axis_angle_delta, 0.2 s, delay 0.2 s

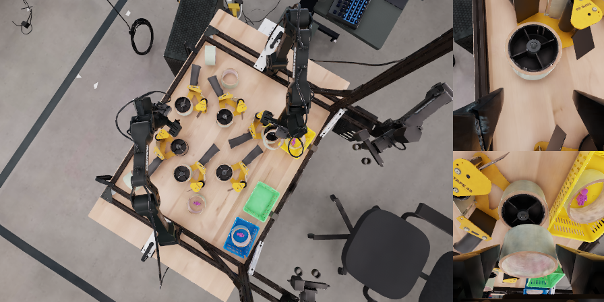R -167 -164 124, -7 41 -91, -99 -15 1, 78. L 278 0 95, -4 -53 -85, -99 13 -3, 69. Camera -53 80 1090, 4 -7 -100, -86 -51 0

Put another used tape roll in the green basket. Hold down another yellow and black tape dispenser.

right position: -8.3 -6.0 -1.1; rotation: -0.03 -0.05 1.00 7.1; gripper: 3.8
left position: 0.3 -2.0 -0.4; rotation: -0.97 0.07 -0.23 0.7; gripper: 7.1
